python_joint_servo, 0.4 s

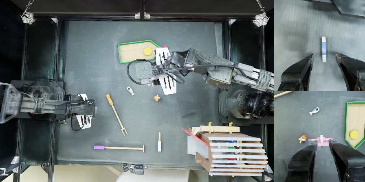R joints -18 0 6 13 62 -32, 92 -43 231, -7 41 -91, 98 18 0, 20. L joints -7 9 45 -10 65 167, -57 289 17, -9 48 -87, 98 19 0, 42. Camera -6 -1 870, 7 2 -100, 2 -100 -2
right.servo_j([-0.320, -0.005, 0.110, 0.233, 1.078, -0.555])
right.gripper.move(0.020)
left.servo_j([-0.125, 0.152, 0.784, -0.168, 1.133, 2.917])
left.gripper.move(0.042)

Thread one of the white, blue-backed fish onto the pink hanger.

right.servo_j([-0.322, -0.010, 0.111, 0.233, 1.074, -0.556])
right.gripper.move(0.000)
left.servo_j([-0.132, 0.154, 0.797, -0.166, 1.127, 2.921])
